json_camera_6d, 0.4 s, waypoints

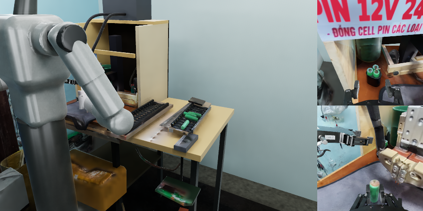R -385 -38 1353, -28 -6 96, 96 -9 28, 18. L -459 -132 1465, 55 4 83, 81 21 -55, 56. Camera 515, 0 -93 -36
{"right": {"position": [-0.385, -0.038, 1.353], "rotation": [-0.073, -0.994, -0.079, 0.957, -0.092, 0.277], "gripper": 0.018}, "left": {"position": [-0.459, -0.132, 1.465], "rotation": [0.196, -0.977, -0.083, 0.808, 0.209, -0.550], "gripper": 0.056}}

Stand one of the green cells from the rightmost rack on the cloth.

{"right": {"position": [-0.388, -0.030, 1.360], "rotation": [-0.077, -0.993, -0.084, 0.956, -0.097, 0.276], "gripper": 0.000}, "left": {"position": [-0.459, -0.131, 1.465], "rotation": [0.198, -0.977, -0.082, 0.811, 0.210, -0.546], "gripper": 0.056}}
